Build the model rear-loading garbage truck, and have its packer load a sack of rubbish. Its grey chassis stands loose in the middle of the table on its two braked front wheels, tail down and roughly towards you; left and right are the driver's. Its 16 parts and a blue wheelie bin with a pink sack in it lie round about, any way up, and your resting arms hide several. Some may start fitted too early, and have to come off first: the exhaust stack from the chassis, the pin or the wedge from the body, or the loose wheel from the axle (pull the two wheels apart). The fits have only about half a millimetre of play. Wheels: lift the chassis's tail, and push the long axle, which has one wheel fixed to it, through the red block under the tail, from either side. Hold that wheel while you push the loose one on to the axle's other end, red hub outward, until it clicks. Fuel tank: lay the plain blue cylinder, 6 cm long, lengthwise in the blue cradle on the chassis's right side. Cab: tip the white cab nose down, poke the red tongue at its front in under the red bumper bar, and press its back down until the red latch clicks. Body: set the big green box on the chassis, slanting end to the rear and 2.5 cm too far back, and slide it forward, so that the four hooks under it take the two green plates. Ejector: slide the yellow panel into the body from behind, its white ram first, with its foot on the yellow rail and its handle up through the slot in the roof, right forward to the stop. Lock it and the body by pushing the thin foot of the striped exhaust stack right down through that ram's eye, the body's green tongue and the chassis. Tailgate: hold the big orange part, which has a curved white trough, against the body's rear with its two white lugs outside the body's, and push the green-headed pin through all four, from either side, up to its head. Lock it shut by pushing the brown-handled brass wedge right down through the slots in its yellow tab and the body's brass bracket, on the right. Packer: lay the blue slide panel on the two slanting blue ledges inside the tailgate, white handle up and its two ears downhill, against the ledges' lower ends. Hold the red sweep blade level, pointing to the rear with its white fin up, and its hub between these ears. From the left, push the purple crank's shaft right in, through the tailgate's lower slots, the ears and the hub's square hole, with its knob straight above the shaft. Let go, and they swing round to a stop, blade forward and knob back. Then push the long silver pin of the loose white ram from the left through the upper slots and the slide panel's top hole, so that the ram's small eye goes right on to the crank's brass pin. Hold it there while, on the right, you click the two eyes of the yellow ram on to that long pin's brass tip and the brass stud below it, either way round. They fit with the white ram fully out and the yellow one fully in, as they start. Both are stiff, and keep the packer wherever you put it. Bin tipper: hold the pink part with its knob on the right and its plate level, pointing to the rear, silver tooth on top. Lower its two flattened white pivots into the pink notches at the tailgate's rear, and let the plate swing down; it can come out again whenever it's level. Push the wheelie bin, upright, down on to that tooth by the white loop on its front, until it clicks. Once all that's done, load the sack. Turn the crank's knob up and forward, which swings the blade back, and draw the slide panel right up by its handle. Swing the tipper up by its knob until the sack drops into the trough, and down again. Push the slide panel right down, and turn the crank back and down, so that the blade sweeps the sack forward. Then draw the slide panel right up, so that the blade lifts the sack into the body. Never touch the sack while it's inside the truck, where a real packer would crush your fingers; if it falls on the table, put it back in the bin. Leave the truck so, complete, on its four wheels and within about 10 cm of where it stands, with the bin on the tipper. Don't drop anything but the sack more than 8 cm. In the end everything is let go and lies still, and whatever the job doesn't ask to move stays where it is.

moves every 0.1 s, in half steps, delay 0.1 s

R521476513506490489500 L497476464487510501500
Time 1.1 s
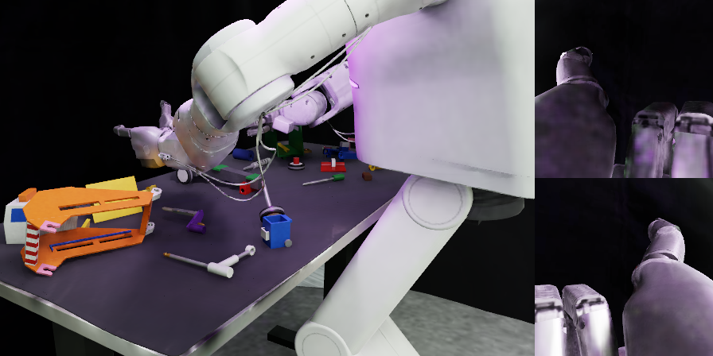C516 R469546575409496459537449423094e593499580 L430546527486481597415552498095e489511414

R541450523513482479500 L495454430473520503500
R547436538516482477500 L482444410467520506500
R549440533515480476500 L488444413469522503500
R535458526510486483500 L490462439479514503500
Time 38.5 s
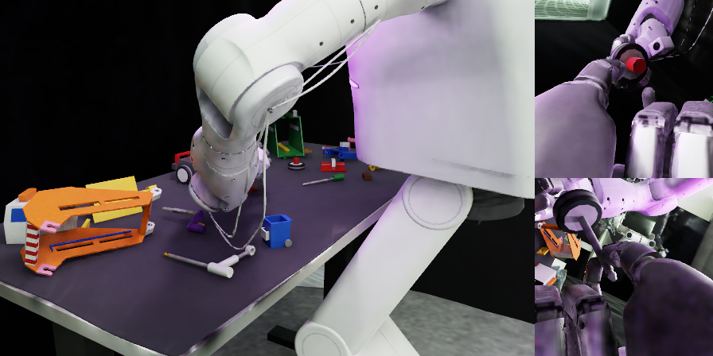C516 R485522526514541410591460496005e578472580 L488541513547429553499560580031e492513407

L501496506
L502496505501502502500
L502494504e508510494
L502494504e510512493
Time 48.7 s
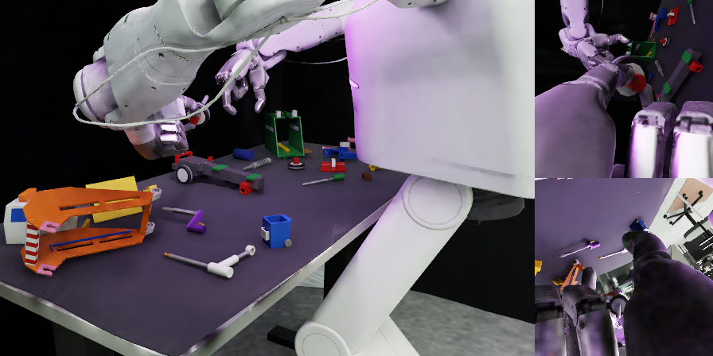C516 R484541534520587454595496532045e570478576 L463537473574507567461586533014e497485377

R501512497508492508500 L483498477491502509490
R499512498508492508500 L483498477491502509490
R499514498507492506500 L485500476489502509490
R499510498507494506500 L487500480492500508490
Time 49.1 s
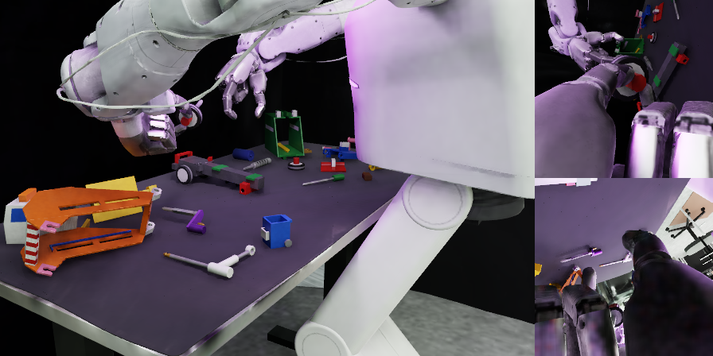C516 R484544533518590461593498537045e569477575 L460537468574517565456586527014e498484376

R500516500511490510500 L493500490
R499526498516484512500
R501522497516486511500
R501522497515486513500
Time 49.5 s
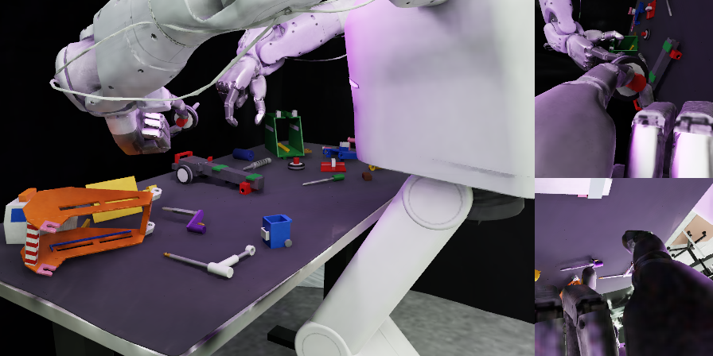C516 R484548533514595471589501546045e568476574 L459537467574519565455585526014e498483376

R499526498515486515500
R498522496514488511500
R499522498514486511500e488484492
R499526498517484514500e487480490
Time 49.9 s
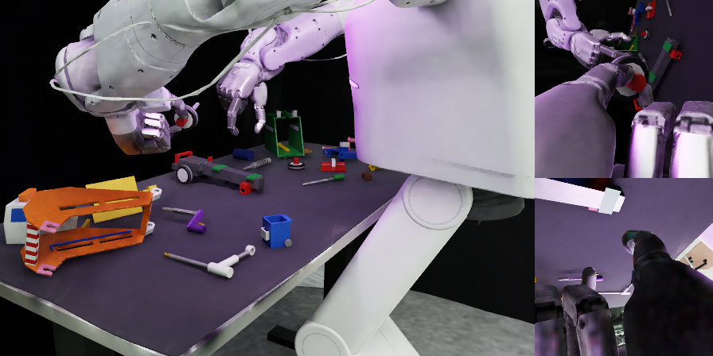C516 R484554533507598483583504555045e567476574 L459537467574519565455585526014e498483376

R498520496515486513500
R500522496514486511500
R499526498516486512500
R499522498514488511500
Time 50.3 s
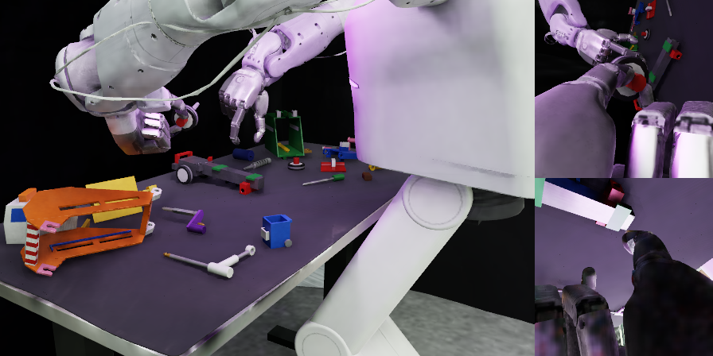C516 R484559532498600496576504564045e565473572 L459537467574519565455585526014e498483376

R501518497512488512500
R501520497512488512500e487482490
R499518498511488510500e485480487
R498512496510490509500
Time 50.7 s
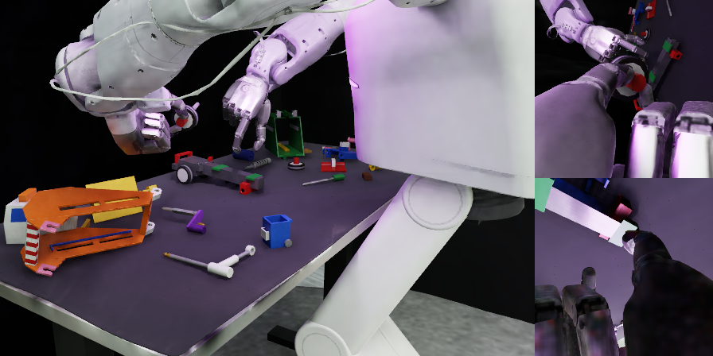C516 R484563532490599504570504571045e564472571 L459537467574519565455585526014e498483376

R499514498510492507500
R499514498508492508500
R501512497508492508500
R501512497507494506500
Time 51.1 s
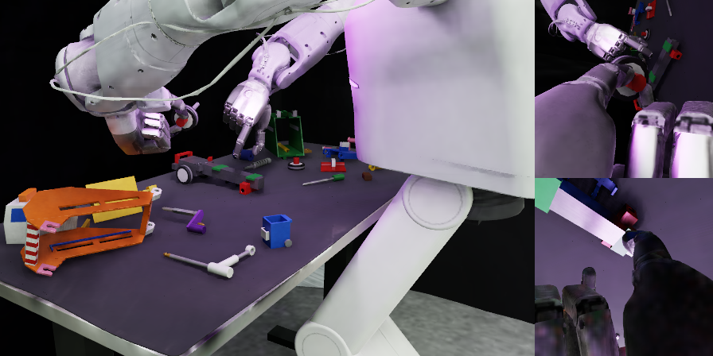C516 R484566532484598510565503576045e562471570 L459537467574519565455585526014e498483376

R499510498506494504500
R499508498506494504500e490490491
R499506498504496505500e491490491
R499506498504496505500
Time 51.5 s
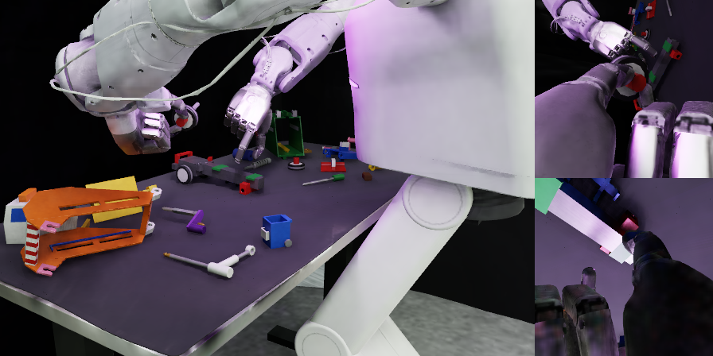C516 R484568531481597514563501578045e561470568 L459537467574519565455585526014e498483376

R500508500504496505500
R499506498503496503500
R501506497503496503500
R501508497504496505500
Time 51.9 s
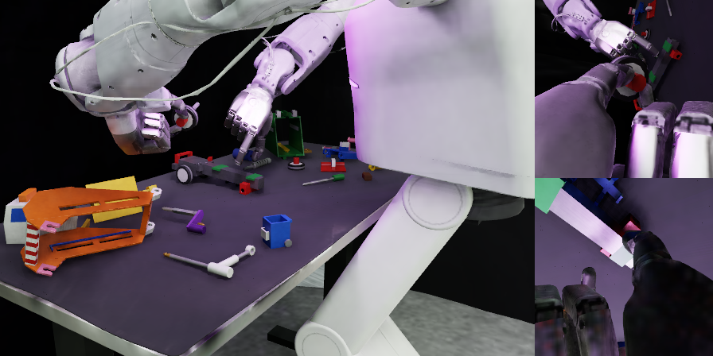C516 R484569531478596516560500580045e560469568 L459537467574519565455585526014e498483376

R499508498504496505500
R499508498503496503500e487486486 Le496490502
R502508499503496503500e486484484 Le495490502
R499504498504496505500 L496494502
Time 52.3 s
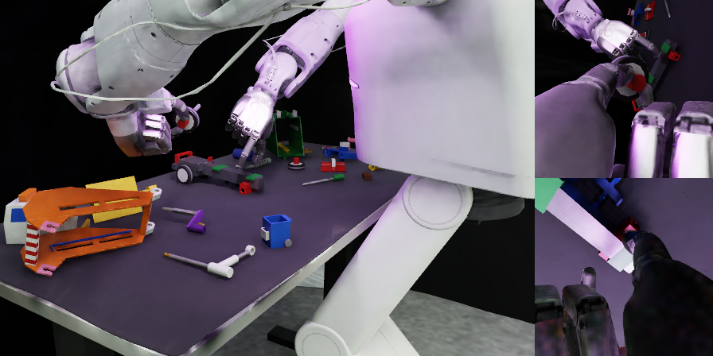C516 R484571531475595519558499582045e559468566 L459538467574519565455585526014e498483376

R499506498504496505500 L498496501
R499504498
hold
Re492492492
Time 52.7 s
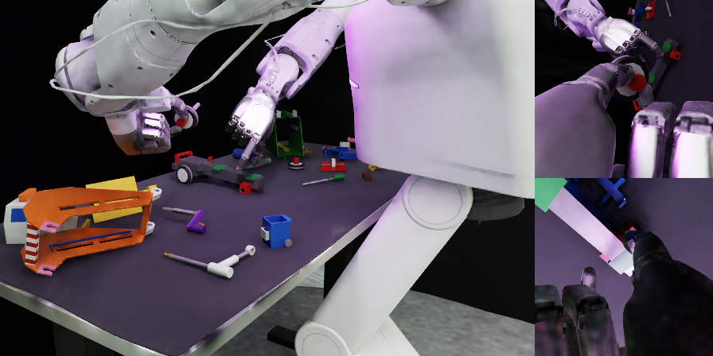C516 R484571531472594520556499583045e558468565 L459537467574519565455585526014e498482376

Re494492492
hold
hold
hold
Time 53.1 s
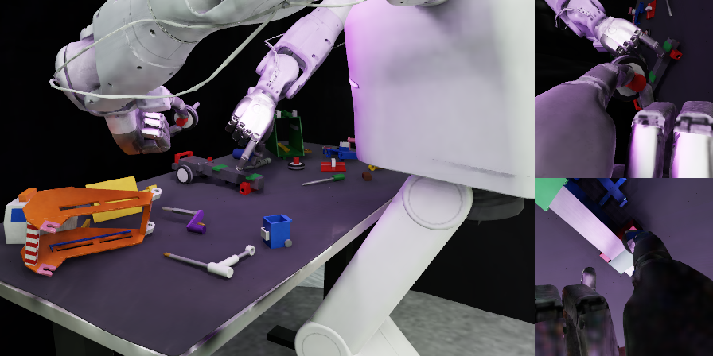C516 R484571531472594520556499583045e557467565 L459537467574519565455585526014e498482376

hold
hold
hold
hold
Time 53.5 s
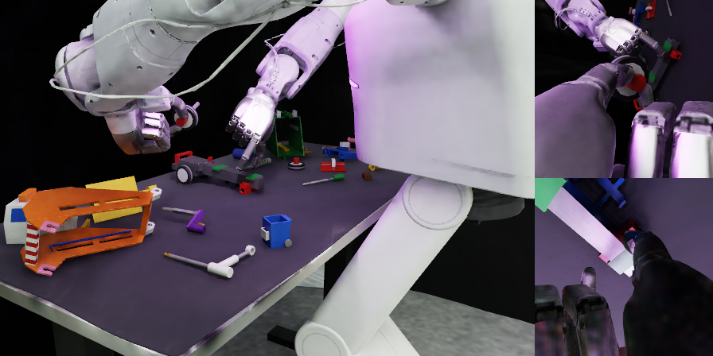C516 R484571531472594520556499583045e557467564 L459537467574519565455585526014e498482376

R498504501
R498506501
R498506501
R496506502
R499506503
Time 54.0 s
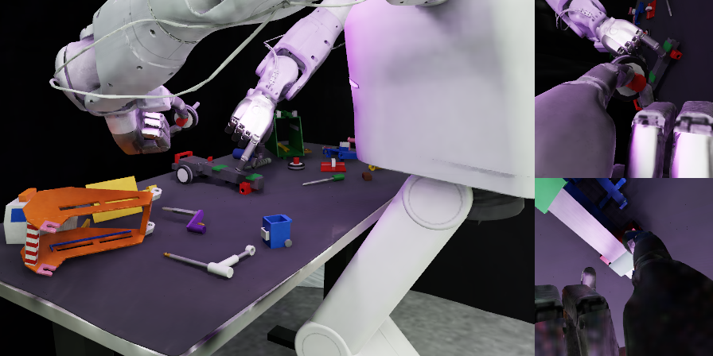C516 R483573531472594520557499582045e557467564 L459537467574519565455585526014e498482376

R501506502e491496491
R498506501e491496489
R496506500
R496508502
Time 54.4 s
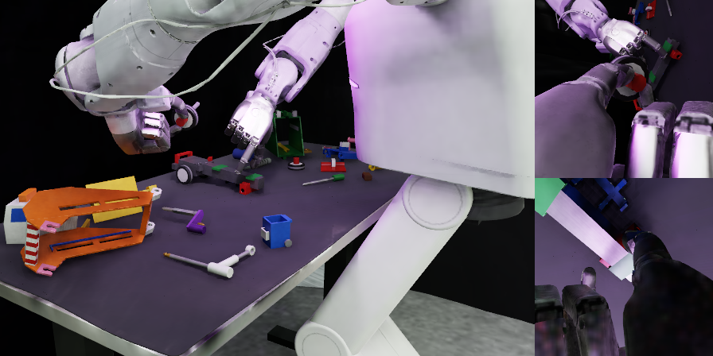C516 R483574531472594520556499583045e555468563 L459537467574519565455585526014e498482376

R498506501
R498504501
R499506503
R499508503
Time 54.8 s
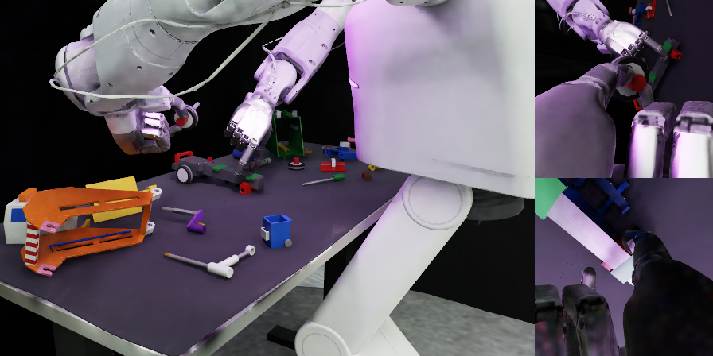C516 R483575532472594520557499582045e555469562 L459537467574519565455585526014e498482376

R499508503
R498506501
R498506501
R500506500
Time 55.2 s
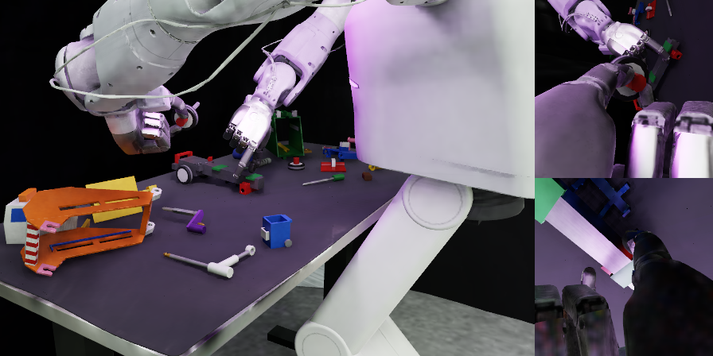C516 R482576532472594520557499582045e555470562 L459537467574519565455585526014e498482376

R501508502
R499508503
R498506501
R498506501
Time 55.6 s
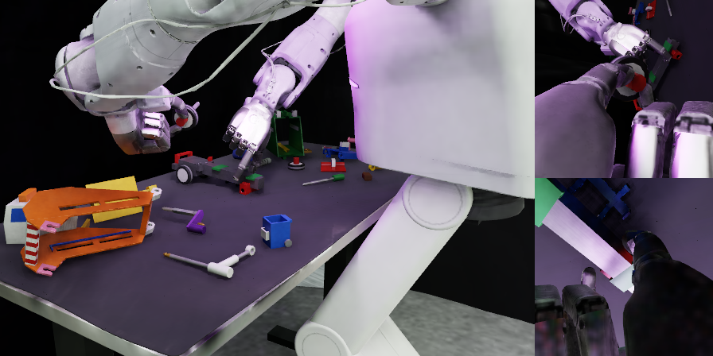C516 R482578532472594520557499582045e554471562 L459537467574519565455585526014e498482376

R498506501
R499508503
R499508503
R498506501
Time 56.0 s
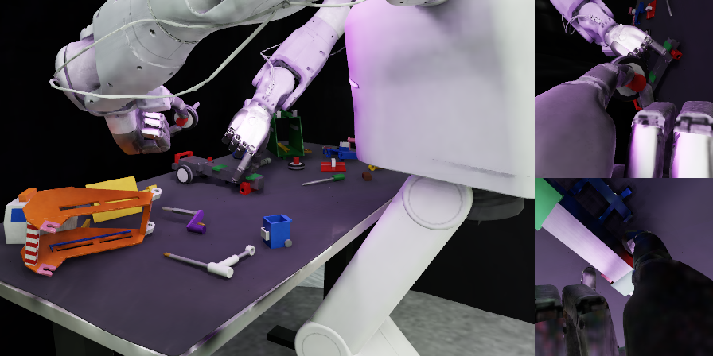C516 R482579533472594520557499582045e554472561 L459537467574519565455585526014e498482376

hold
hold
hold
hold
R501500502500498500460
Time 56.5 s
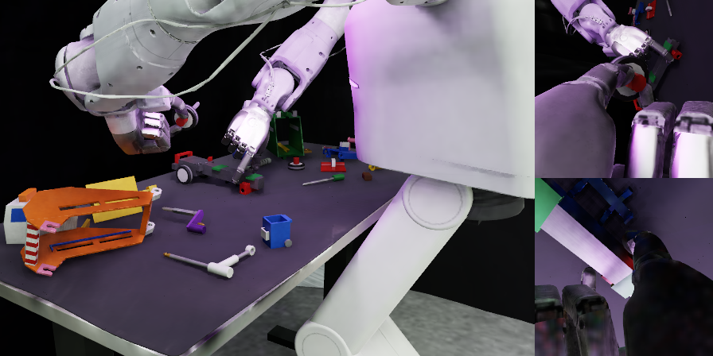C516 R481579533472594520557499582045e554473561 L459537467574519565455585526014e498482376

R500500500500498500460
R500500500500500500478
R500500500500500500478
R500500500500500500478
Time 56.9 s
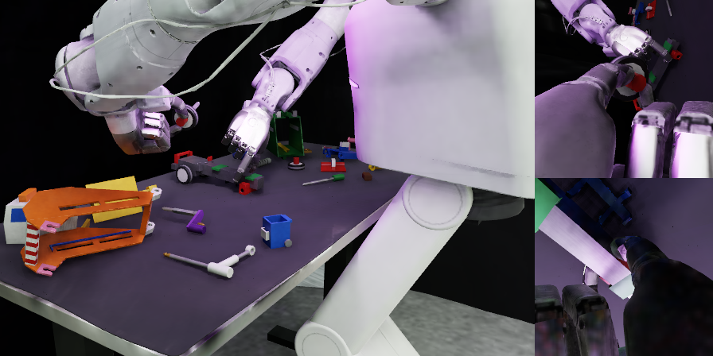C516 R482579533472594520556499583024e554473561 L459537467574519565455585526014e498482376

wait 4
R499492503497500497490
R497484503492500492490
R493476505489500485490
R492470506487500481490
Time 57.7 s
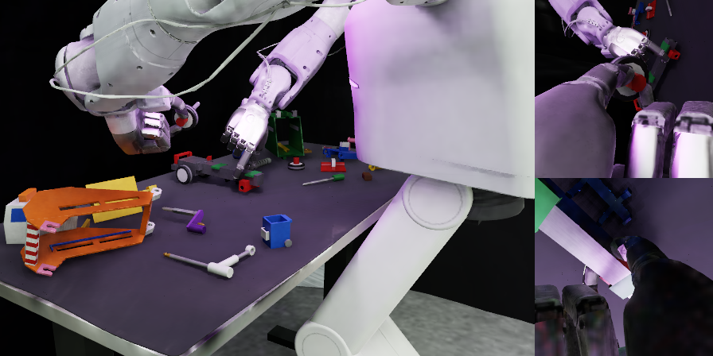C516 R481576533478597515556500583024e554473561 L459537467574519565455585526014e498482376

R490470507487500481490
R490472507487500481490
R493486505493500490490
hold
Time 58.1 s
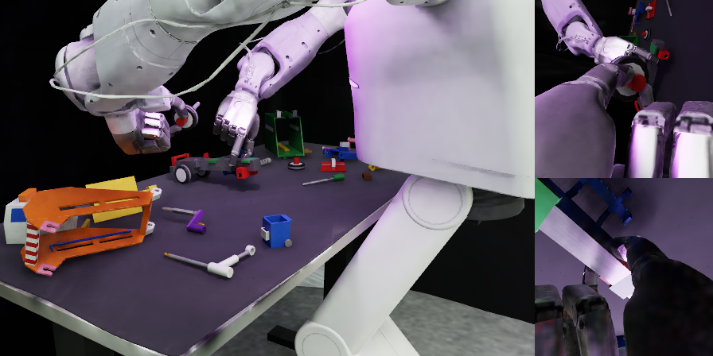C516 R479571534490599507556500583024e553474560 L459537467574519565455585526014e498482376

hold
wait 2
L501510508500502504490
L503518516500504509490
L506522519500506509490
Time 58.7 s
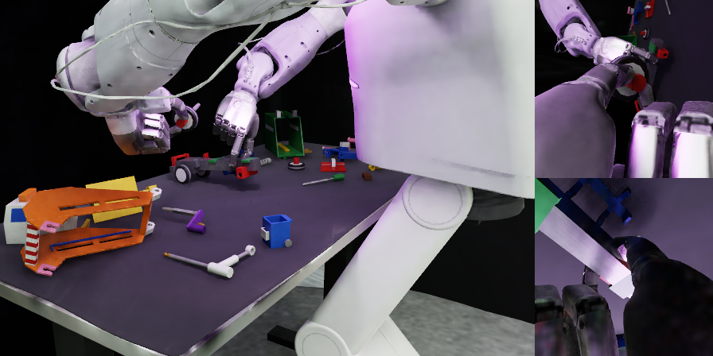C516 R479571534490599507556500583024e553474560 L459539468574522564452584527014e497483377

L506522519500506509490
L504522518500504511490
L504520518500504511490
L505520517501506508490
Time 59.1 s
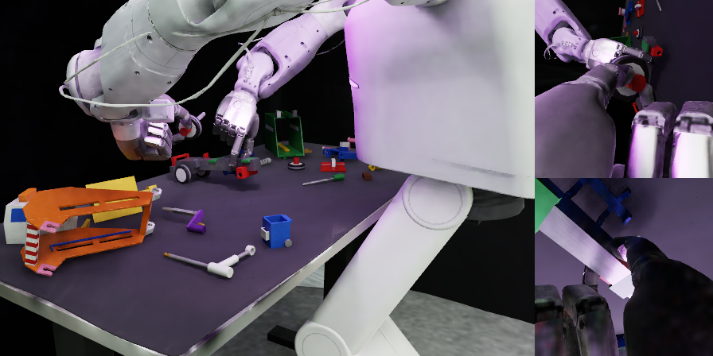C516 R479571534490599507556500583024e553474560 L460543472574527561447580529014e495484379

L506522519501506508490
L504522520500504511490
L504522518500504511490
L505522517500506509490
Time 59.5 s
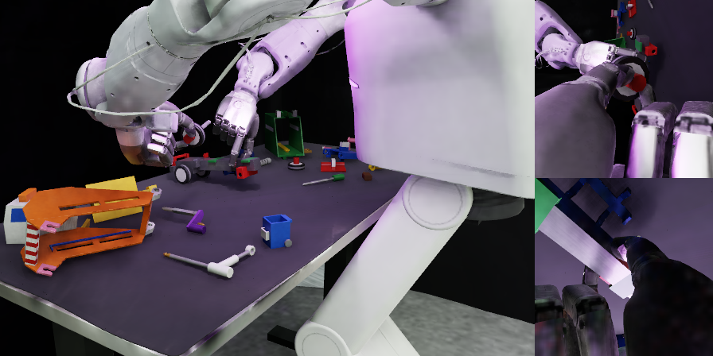C516 R479571534490599507556500583024e553474560 L461548476574532559442575531014e493486381

L505520517500506509490
L504520518500504511490
L504522518500504511490
L506522519502506510490
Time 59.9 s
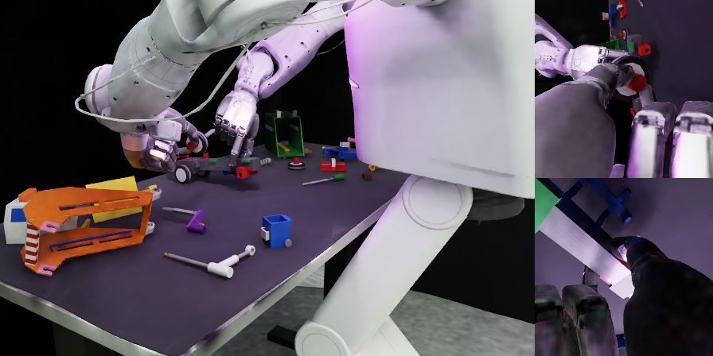C516 R479571534490599507556500583024e553474560 L462552480573538556438571534014e492487384

L506522519501506508490
L505522517500504509490
L504520518500504511490
L504520518500504511490
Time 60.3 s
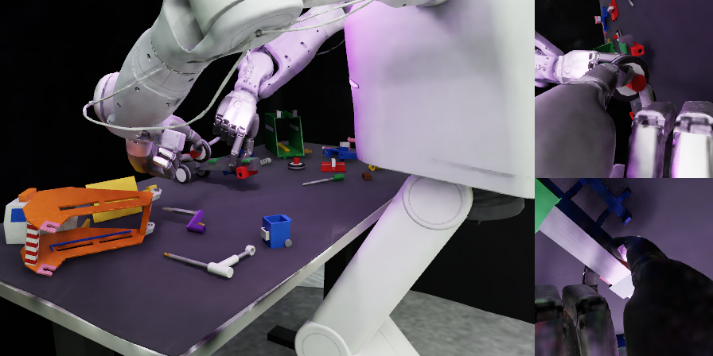C516 R479571534490599507556500583024e553474560 L462556484572543554434565537014e490489387

L506522519500504509490
L506522519500506509490
L504522518502506510490
L504522518502504510490
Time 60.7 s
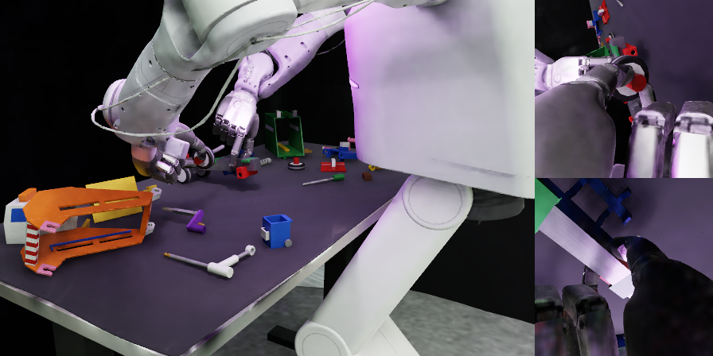C516 R479571534490599507556500583024e553474560 L463561488571548552430560539014e489491390

L505522517500504509490
L505520517500506511490
L506520519500506511490
L506522519500504509490
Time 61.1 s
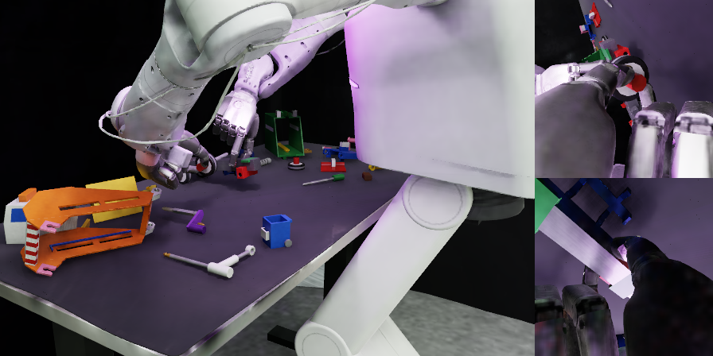C516 R479571534490599507556500583024e553474560 L464565492569553549427554542014e488493393

L504522518501504508490
L505520515501504508490
L504516514500504509490
L503514512501504506490
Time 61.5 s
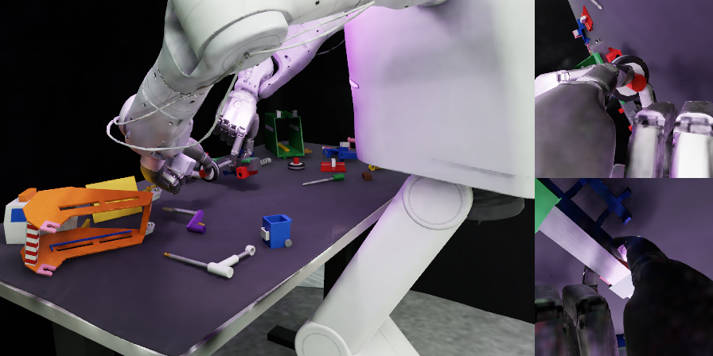C516 R479571534490599507556500583024e553474560 L465569495566557548425549544014e487495396

L503512512501502506490
L505512511501502506490
L504512509500504504490
L501512508500504504490
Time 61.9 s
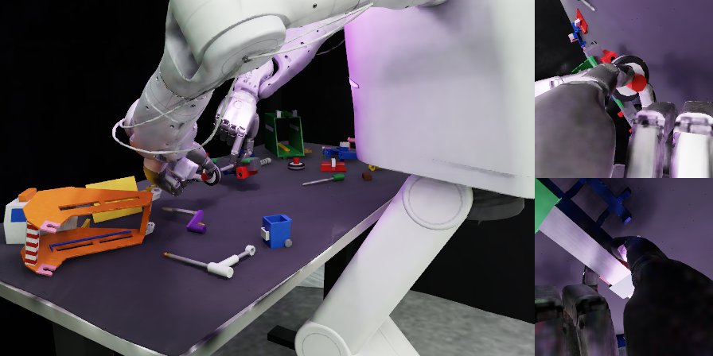C516 R479571534490599507556500583024e553474560 L465571497565560547424546546014e487496398

L501510508
L503510507500502504490
L502508505
L502506505499500503490
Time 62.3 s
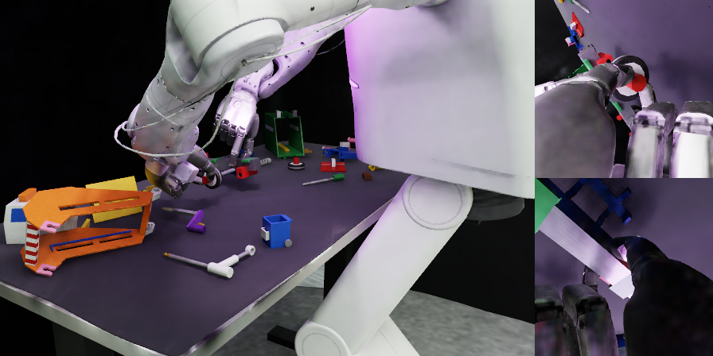C516 R479571534490599507556500583024e553474560 L466573499564562546424544547014e486497399

L502508504500500504490
L502508504
L502506505501502502490
L502506505
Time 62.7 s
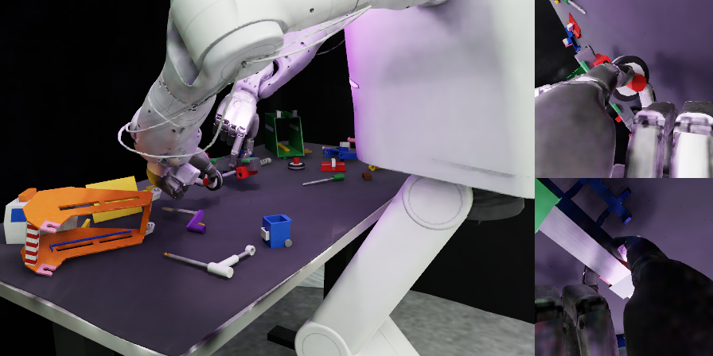C516 R479571534490599507556500583024e553474560 L466574500563563546423542548014e486498400

L502506504499502503490
L502506504
L501506506500502504490
L501508506
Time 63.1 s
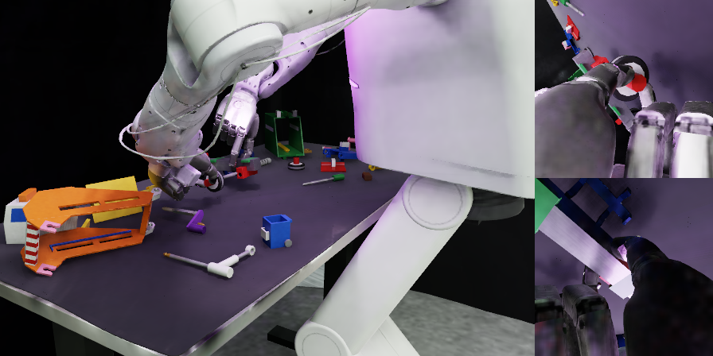C516 R479571534490599507556500583024e553474560 L466575501562564545423540549014e486499401

L502508504
L502506504501502502490
L501504502
hold
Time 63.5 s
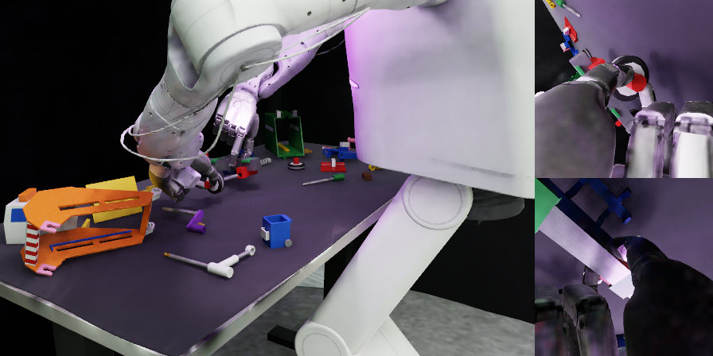C516 R479571534490599507556500583024e553474560 L466576502562565545423539550014e486499402

hold
hold
L502502504
L502502505
L504502505500498500490
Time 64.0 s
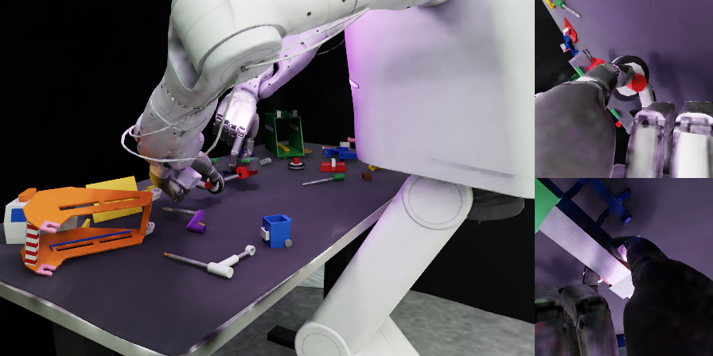C516 R479571534490599507556500583024e553474560 L467577502562565544423539550014e486499402

L504502505
L504502505501498497490
L502500505
L502500505
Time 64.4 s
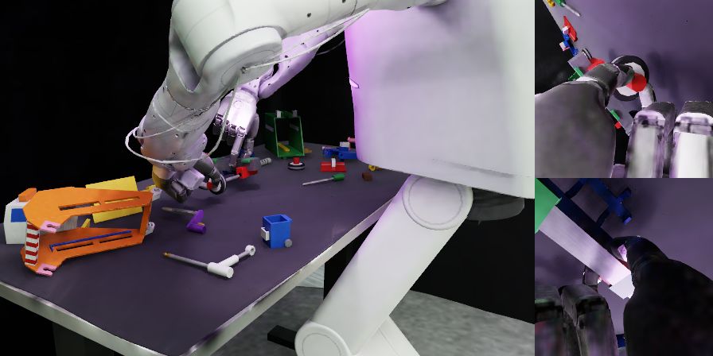C516 R479571534490599507556500583024e553474560 L467577503562564545422540549014e486500403

L502500505
L505500507
L505500507
L502500505
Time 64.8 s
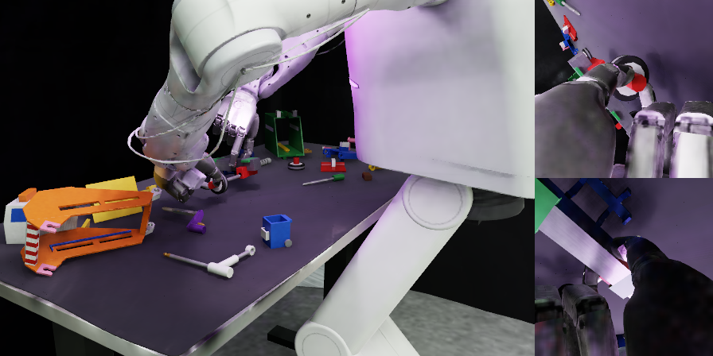C516 R479571534490599507556500583024e553474560 L468577504562564546422540549014e486500403

L502500505
L505500507
L505500507
L505500507
